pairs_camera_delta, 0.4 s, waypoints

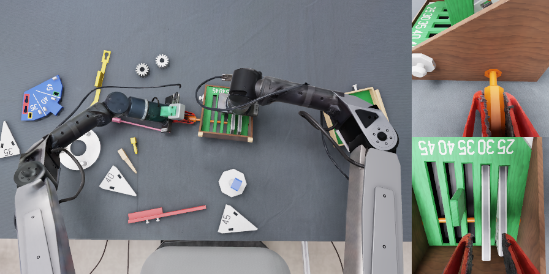R 83 -70 912, 0 14 99, 99 11 -2, 23. L -49 -57 986, 87 15 48, -11 99 -10, 17. Camera 995, -1 -11 -99

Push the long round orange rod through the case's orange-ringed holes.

R: position x=+0 y=+0 z=+0 grip=+1 | L: position x=+9 y=+2 z=-1 rotation rx=-0.1 ry=+0.2 rz=+0.3 grip=-17
